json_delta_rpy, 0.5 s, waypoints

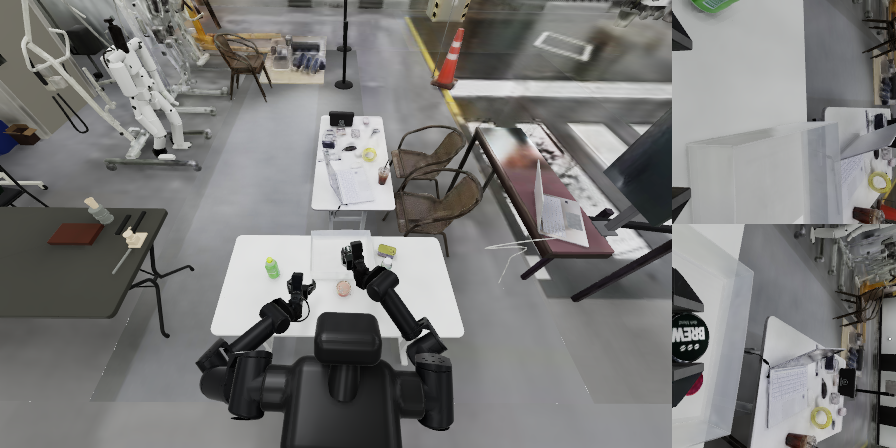R 598 -29 233, 87 24 -43, 26 -97 0, 39. L 502 189 98, 86 -1 -50, -1 -100 -1, 95. Camera -85 22 1290, 62 1 -78, 3 -100 1

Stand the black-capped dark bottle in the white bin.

{"right": {"position": {"x": 31.8, "y": 60.7, "z": -84.3}, "rotation": {"roll": 0.2, "pitch": 0.0, "yaw": -0.5}, "grip": 0.00}, "left": {"position": {"x": 1.0, "y": -2.1, "z": 2.0}, "rotation": {"roll": -0.4, "pitch": -0.2, "yaw": -0.4}}}
